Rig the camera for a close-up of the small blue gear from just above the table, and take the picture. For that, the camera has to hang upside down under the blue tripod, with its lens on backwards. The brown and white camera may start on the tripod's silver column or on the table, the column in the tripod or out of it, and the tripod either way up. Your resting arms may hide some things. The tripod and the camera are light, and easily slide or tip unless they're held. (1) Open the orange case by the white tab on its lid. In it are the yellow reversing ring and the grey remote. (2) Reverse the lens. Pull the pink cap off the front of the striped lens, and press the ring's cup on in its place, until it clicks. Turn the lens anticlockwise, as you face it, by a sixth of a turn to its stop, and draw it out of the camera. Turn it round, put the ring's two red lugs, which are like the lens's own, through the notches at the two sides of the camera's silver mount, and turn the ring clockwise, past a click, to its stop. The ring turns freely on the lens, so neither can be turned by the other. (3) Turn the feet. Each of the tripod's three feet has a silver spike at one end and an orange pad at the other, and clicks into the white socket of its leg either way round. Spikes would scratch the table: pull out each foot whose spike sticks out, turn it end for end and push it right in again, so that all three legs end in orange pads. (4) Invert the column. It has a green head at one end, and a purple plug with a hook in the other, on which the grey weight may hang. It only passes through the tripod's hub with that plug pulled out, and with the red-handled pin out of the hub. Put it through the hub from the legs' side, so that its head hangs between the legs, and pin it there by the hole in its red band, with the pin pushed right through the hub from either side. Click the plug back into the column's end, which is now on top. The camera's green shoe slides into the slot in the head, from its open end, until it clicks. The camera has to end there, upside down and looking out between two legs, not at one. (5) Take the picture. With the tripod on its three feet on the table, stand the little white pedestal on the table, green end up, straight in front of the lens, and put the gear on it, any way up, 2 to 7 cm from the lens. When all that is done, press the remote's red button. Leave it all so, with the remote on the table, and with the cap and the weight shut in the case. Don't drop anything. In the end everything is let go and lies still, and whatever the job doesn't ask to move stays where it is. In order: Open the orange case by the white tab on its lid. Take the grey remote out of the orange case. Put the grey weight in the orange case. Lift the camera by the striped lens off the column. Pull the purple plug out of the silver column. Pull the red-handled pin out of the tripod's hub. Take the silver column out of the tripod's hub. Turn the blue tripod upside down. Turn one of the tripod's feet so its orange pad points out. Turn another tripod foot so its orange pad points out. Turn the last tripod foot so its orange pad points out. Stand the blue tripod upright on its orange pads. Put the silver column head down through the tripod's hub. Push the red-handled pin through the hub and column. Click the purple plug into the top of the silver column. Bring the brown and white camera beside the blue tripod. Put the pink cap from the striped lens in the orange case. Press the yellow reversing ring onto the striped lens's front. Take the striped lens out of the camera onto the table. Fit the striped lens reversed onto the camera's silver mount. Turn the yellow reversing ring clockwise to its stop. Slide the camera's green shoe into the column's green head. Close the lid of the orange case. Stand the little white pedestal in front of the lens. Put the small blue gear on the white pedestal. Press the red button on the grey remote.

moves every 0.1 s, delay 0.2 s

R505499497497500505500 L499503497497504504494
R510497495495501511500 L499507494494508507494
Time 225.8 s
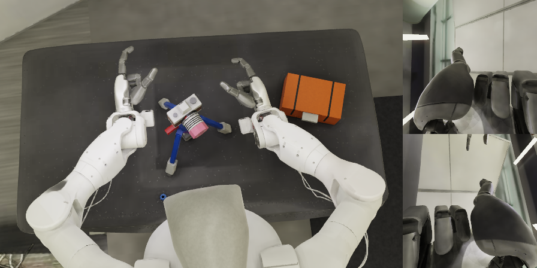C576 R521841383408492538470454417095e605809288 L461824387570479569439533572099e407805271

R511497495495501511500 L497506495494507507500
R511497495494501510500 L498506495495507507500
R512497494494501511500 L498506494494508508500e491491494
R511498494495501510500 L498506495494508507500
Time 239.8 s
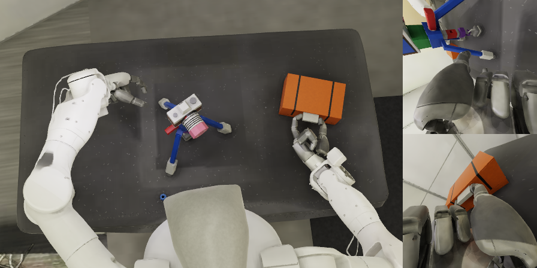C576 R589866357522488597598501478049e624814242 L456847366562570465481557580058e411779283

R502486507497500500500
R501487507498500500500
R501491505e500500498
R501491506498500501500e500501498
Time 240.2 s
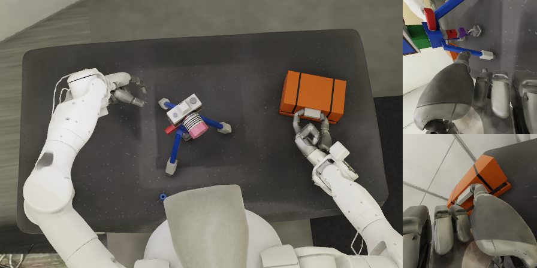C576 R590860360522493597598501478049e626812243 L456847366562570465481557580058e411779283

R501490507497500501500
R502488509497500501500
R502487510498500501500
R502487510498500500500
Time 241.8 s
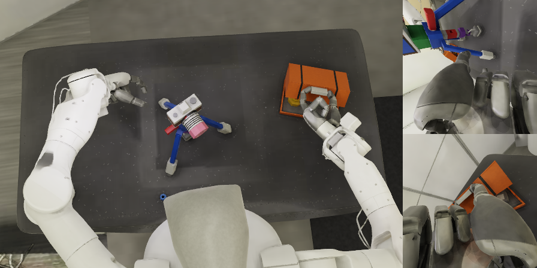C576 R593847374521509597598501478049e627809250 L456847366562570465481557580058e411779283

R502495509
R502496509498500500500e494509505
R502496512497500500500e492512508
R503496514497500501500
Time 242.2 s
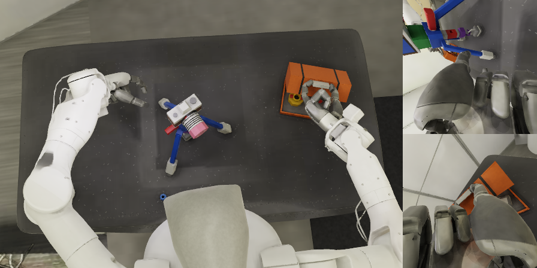C576 R594845379521512597598501479049e625811253 L456847366562570465481557580058e411779283

R503496514497500501500
R503497514497501501500
R502498509
R502499509498500500500
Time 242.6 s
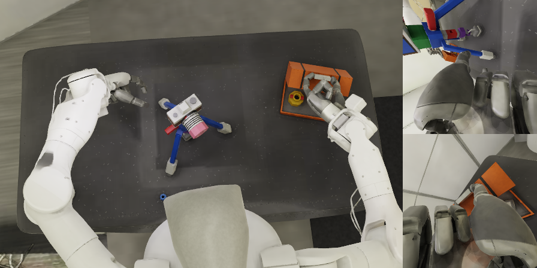C576 R595843385521516596598501478049e622814257 L456847366562570465481557580058e411779283

R503499512497500500500e490510511
R503500513497500501500e488511512
R503500512
R503500510498500500500
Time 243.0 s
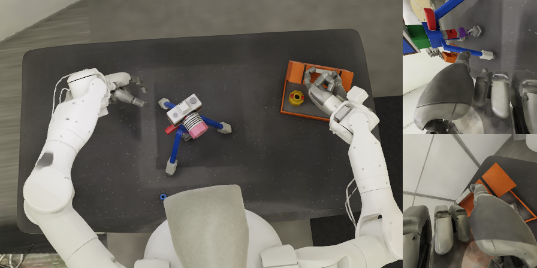C576 R596842389521520596598501478049e619816261 L456847366562570465481557580058e411779283

R502501509497500500500
R502501507
R502501507
R502502507498500500500
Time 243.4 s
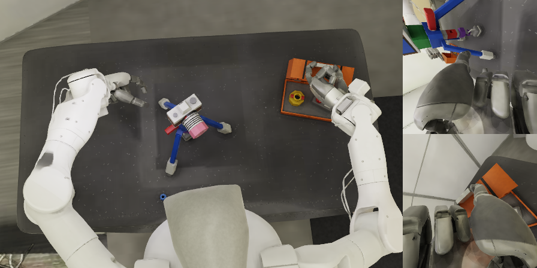C576 R597842393521523595598501479049e616817266 L456847366562570465481557580058e411779283

R502502506
R502502505e493505506
R502502505499500500500e493505505
R502502505
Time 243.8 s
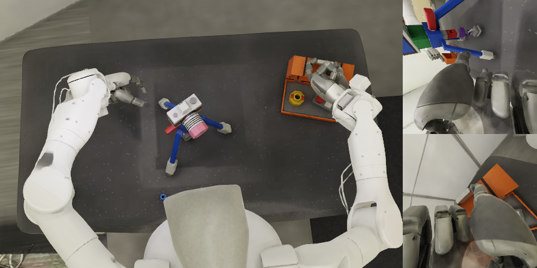C576 R598842395520524595598501479049e615817269 L456847366562570465481557580058e411779283

R502502504498501500500
R501502503
R501502503
R501502503
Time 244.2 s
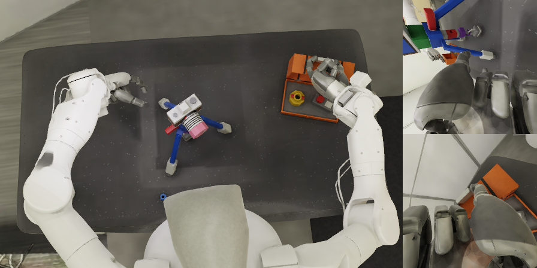C576 R598843397521526594598501478049e613818271 L456847366562570465481557580058e411779283

R501502503499500500500
R501502503
R501502504498500500500
R501502504
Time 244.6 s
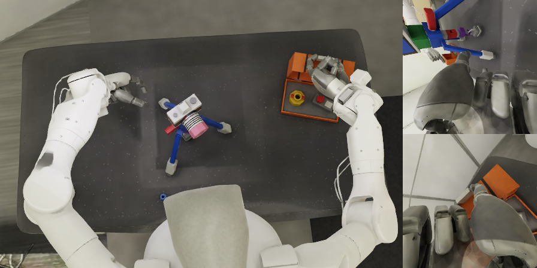C576 R598843399521526594598501478049e612818272 L456847366562570465481557580058e411779283

R501502503
R501502503
R501502503
R501502502
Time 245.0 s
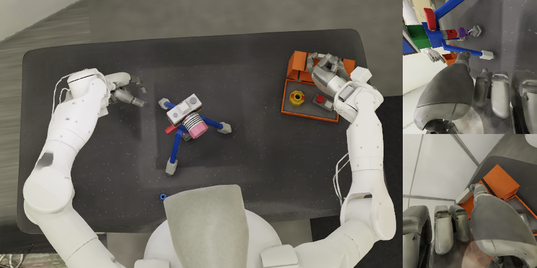C576 R599843400521528594598501478049e611818274 L456847366562570465481557580058e411779283

hold
hold
hold
hold
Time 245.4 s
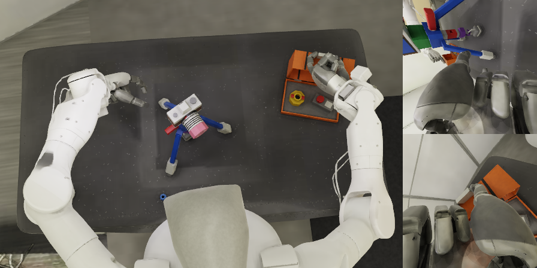C576 R599843401521527594598501478049e611817275 L456847366562570465481557580058e411779283

R501501499499500500518
R501501499499500500518
R500500500499500500510
hold
hold
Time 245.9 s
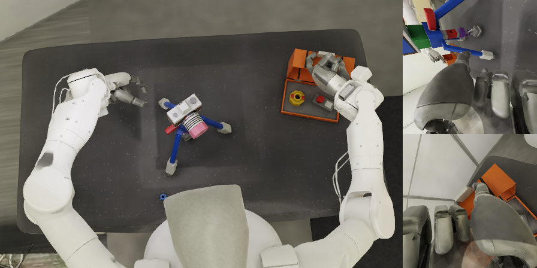C576 R599844401521529593598501478062e611817275 L456847366562570465481557580058e411779283

hold
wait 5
R499498494
R498497489
R499497487
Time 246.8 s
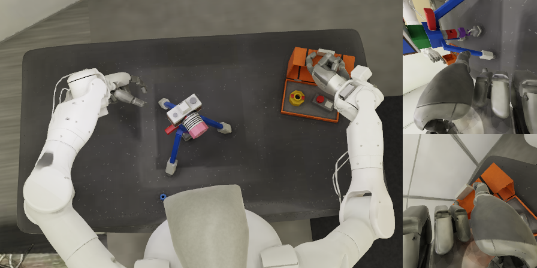C576 R598843400520529594598501478062e611817274 L456847366562570465481557580058e411779283

R499497488
R499498488
R499497487
R499497486
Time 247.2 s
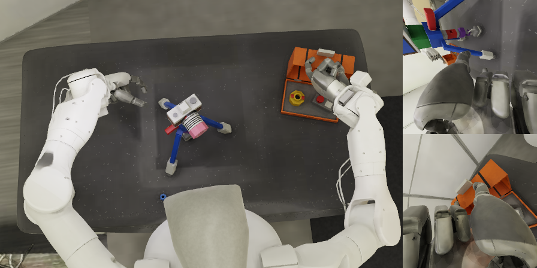C576 R597842395520529594598501478062e614817269 L456847366562570465481557580058e411779283

R499497488
R501498491502498492500
R504497492504497484500
R504497493504496482500
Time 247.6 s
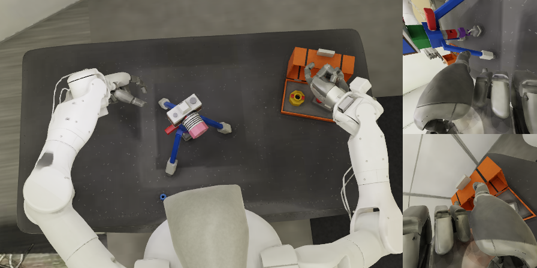C576 R597840390521527594598497479062e618816264 L456847366562570465481557580058e411779283

R504497493503496482500
R504496493503496482500
R505496493504496481500
R504497493504496481500
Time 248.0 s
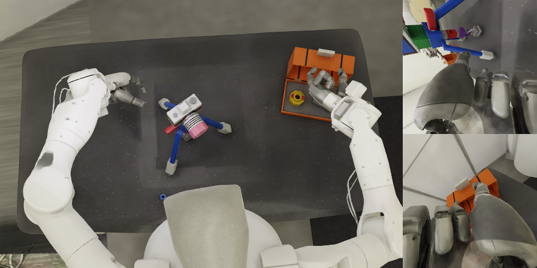C576 R598839387521516597594471485062e621813261 L456847366562570465481557580058e411779283

R504497493504497482500
R504496494504496482496
R503497493504496482500
R503497493504496482500
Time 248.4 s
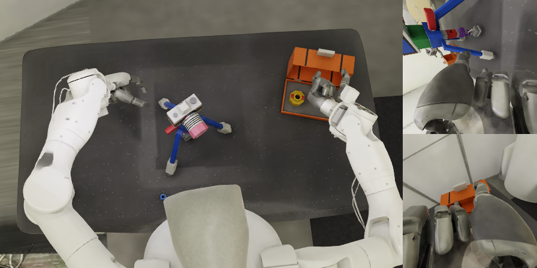C576 R600837384518504598584447487062e625808259 L456847366562570465481557580058e411779283

R504497493503496482500
R504498495503496482500
R503500496504495482500
R502502497504495482500
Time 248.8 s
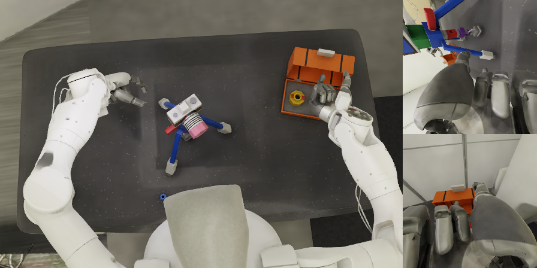C576 R601836382511495599567427489060e627804257 L456847366562570465481557580058e411779283

R501503498503494482500
R501503499503494483500
R501504499503494483500
R501505499503494482500
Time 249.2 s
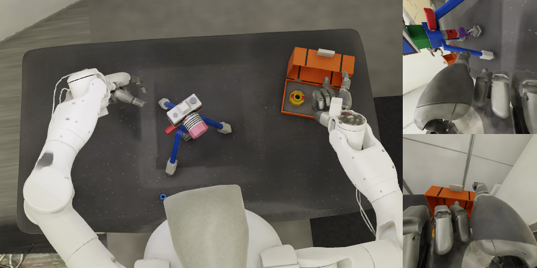C576 R601837381500488599546412489060e628801256 L456847366562570465481557580058e411779283

R501504499503494482500
R501504499503494483500
R501504500503493483500
R501505500503493482500
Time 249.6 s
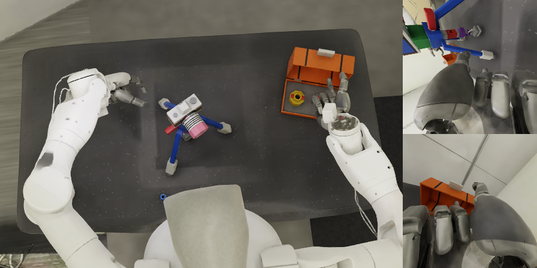C576 R602839380488485598522403488060e629800257 L456847366562570465481557580058e411779283

R502505499503494482500
R501505499503494483500
R501504499503494483500
R502504499503493483500
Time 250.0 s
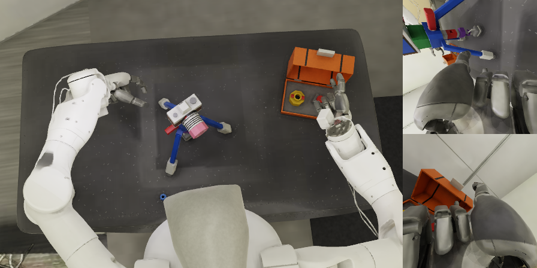C576 R602841380474486596497401485060e629799257 L456847366562570465481557580058e411779283

R502505498503493483500
R502504497503492483500
R503504496503491483500
R504504496503491484500
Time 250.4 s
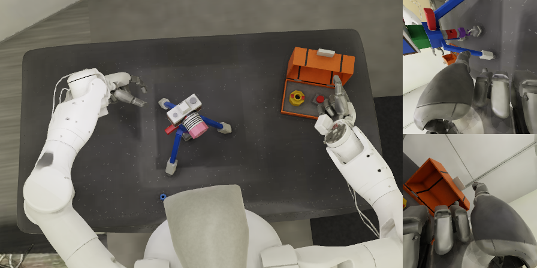C576 R602843379461490591474406479060e630798257 L456847366562570465481557580058e411779283

R504504495502491484500
R504504495502491484500
R504504496503491484500
R504504496503491483500
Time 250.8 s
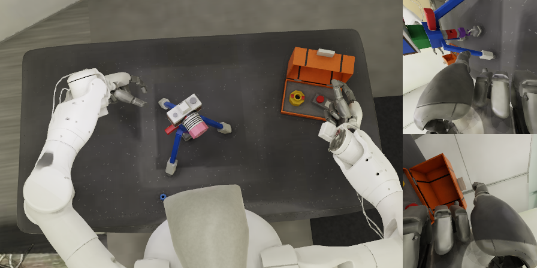C576 R604845377447498585456416470060e630795257 L456847366562570465481557580058e411779283

R504504495502491483500
R504505495502491484500
R504505495502491484500
R504504495502491484500
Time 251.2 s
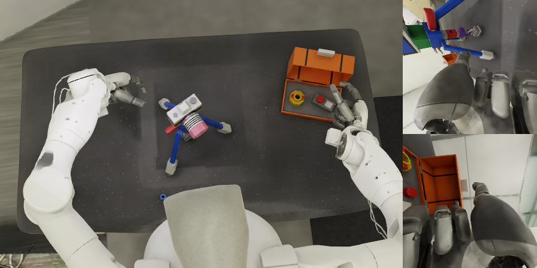C576 R605847375437509577441430460060e631793256 L456847366562570465481557580058e411779283

R504504495502491484500
R504505495502491483500
R504505496502490483500
R504507496501490484500
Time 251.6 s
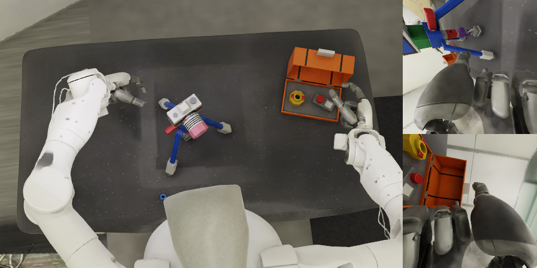C576 R607849373431524568432448449060e632791256 L456847366562570465481557580058e411779283

R503510496499491484500
R503512497498491485500
R503513498498491485500
R501509499498495491500
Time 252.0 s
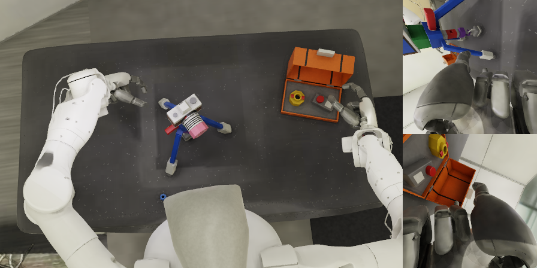C576 R608853371429541558430464439060e632791256 L456847366562570465481557580058e411779283

R501509498498495491500
R502512497497492487500
R502508499498494491500
R502508499498495491500
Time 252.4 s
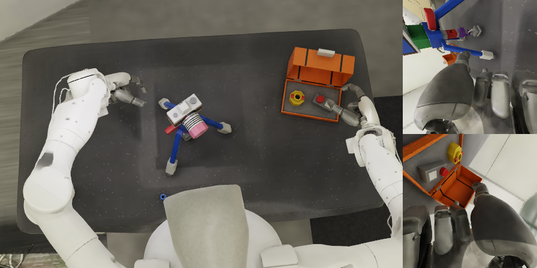C576 R609858370432555549431474433060e631792257 L456847366562570465481557580058e412779283

R502511498498494489500
R502509498498494490500
R501508499498495491500
R501508499498495491500
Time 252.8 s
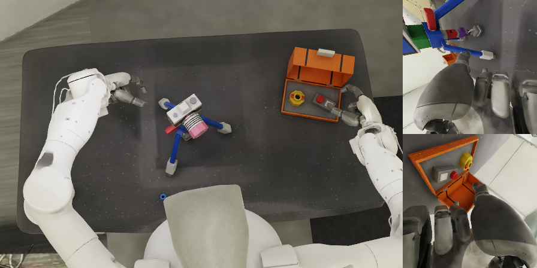C576 R609861370437565542434482427060e631792258 L456847366562570465481557580058e412779283

R501508498498495492500
R502507499499496493500
R502506499499496493500
R501506499498496494500
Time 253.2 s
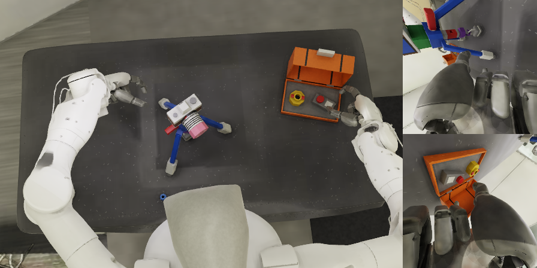C576 R610864369443574536437488423060e630793259 L456847366562570465481557580058e412779283

R501506499498497494500
R501505499499497495500
R501504499499497496500
R501504499499498496500
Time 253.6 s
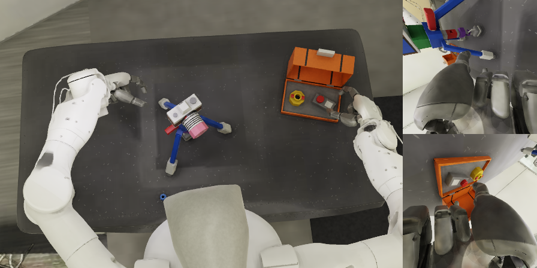C576 R610867369447579532440492420060e630793260 L456847366562570465481557580058e412779283

R500503499500498497500
R500503500500498497500
R501503500499498496500
R501504499499498496500
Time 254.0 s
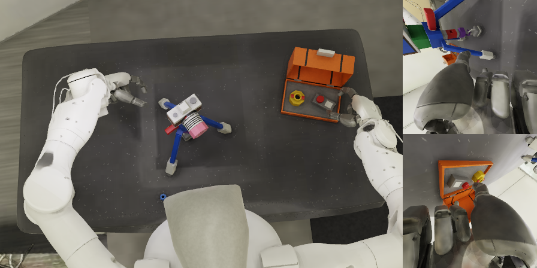C576 R610868369450582529443495418060e630794261 L456847366562570465481557580058e412779283

R501504499499498496500
R501504499499498496500
R501503500499498496500
R501504499499498496500
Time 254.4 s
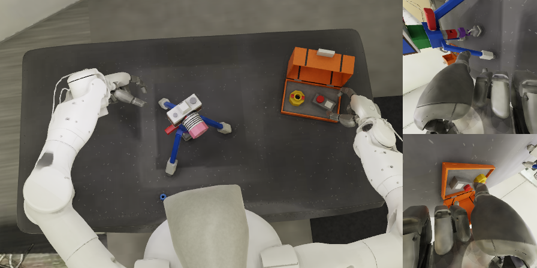C576 R611870368454585527445497416060e629794261 L456847366562570465481557580058e412779283

R501504499499498496500
R501503499499498497500
hold
hold
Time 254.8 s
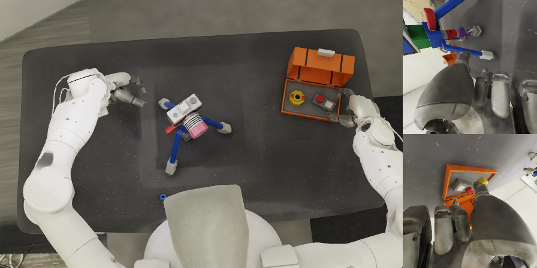C576 R611871368458588524448499415060e629794262 L456847366562570465481557580058e412779283

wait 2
R499504502500499500494
R498507503500499500494
R497508502
R497507502500499500500
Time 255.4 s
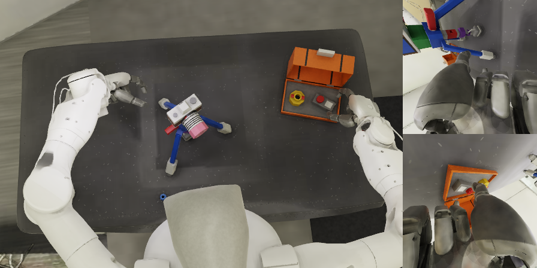C576 R611872369458588524448499414053e629795262 L456847366562570465481557580058e412779283

R497506502
R498505502500499500500
R498505502
R498505502500499500500
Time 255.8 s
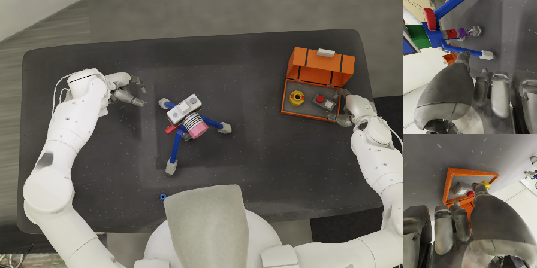C576 R610875369458588523450499414053e627797264 L456847366562570465481557580058e412779283

R498504502
R499503501
R499502501
R499502501500499500500
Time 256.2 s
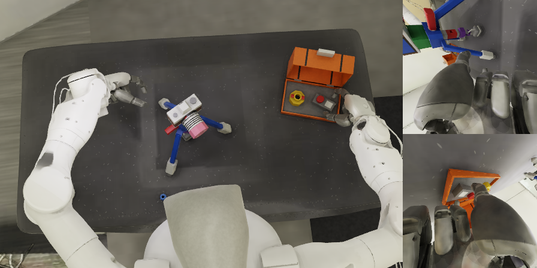C576 R609877370458588523450499413053e626799265 L456847366562570465481557580058e412779283

R499503501
R499503501
R498503501
R498503501
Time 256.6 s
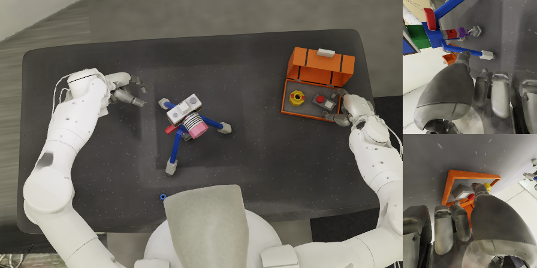C576 R608878371457588522451499413053e626800266 L456847366562570465481557580058e412779283

R499503501
R499503501
R499503501
R499503501
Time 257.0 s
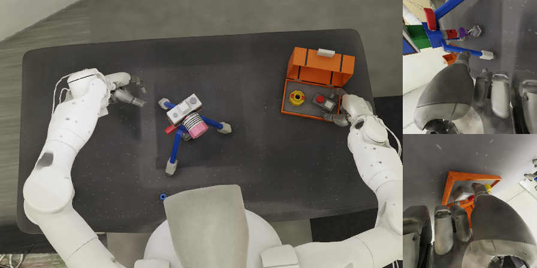C576 R608879371457588522451499413053e625801266 L456847366562570465481557580058e412779283

R499502501
R499501500500499500466
R500500500500499500466
R500500500500500500488
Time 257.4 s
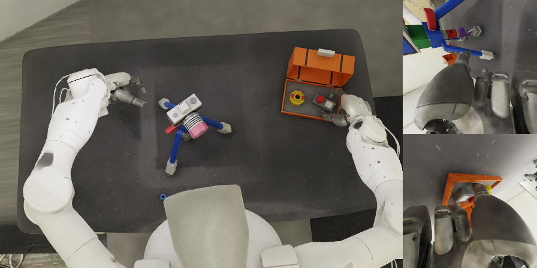C576 R607880371457588522452499412033e625801267 L456847366562570465481557580058e412779283

R500500500500500500489
R500500500500500500489
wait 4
R500494499
R500488499
R501486499
